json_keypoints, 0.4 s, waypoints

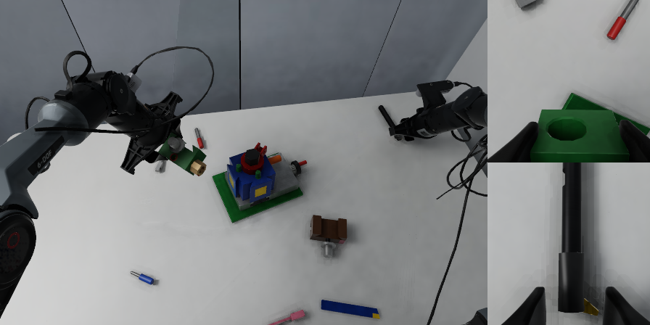R 493 -433 34, 46 8 -88, 9 -100 -4, 35. L 431 142 165, 26 -26 -93, 69 -62 36, 49. Camera 10 48 710, 55 -8 -83, -14 -99 0
{"right": {"points": [437.4, -442.3, 140.1, 490.2, -405.7, 35.1, 495.1, -459.9, 32.9]}, "left": {"points": [400.0, 173.0, 277.0, 454.6, 120.6, 177.8, 407.2, 163.4, 152.8]}}

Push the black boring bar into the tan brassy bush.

{"right": {"points": [450.1, -438.6, 124.7, 505.2, -405.1, 20.5, 509.8, -454.8, 18.9]}, "left": {"points": [399.9, 173.0, 276.8, 439.2, 134.3, 169.6, 422.1, 149.7, 160.6]}}
